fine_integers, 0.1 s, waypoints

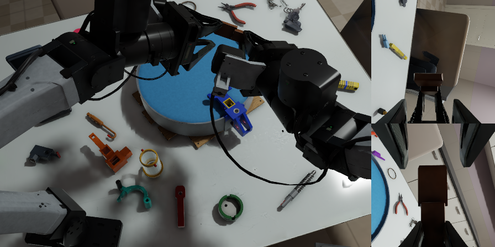R 327 -23 271, 88 46 -13, 29 -29 91, 19. L 318 41 296, 59 -69 -42, 30 -29 91, 40. Camera -88 -1 737, 46 12 -88, 13 -99 -7
32748,-2288,27100,14075,15304,17102,1900,31818,4072,29569,18886,7358,4267,3967

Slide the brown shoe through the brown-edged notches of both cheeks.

32792,-2254,27296,14144,15309,17184,676,31720,4188,29596,18912,7316,4278,3900
